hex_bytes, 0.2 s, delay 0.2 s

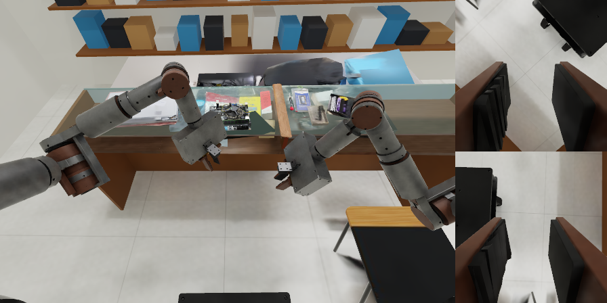R 143 558 328, -46 89 -1, -3 -1 100, 25. L -61 548 392, 25 94 -23, -69 0 -73, 25. Base. Head 0 51. Camera 683, -2 78 62, 100 3 0

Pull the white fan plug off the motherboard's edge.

800800800800800800A8A800800800800800800A6587B805800800800
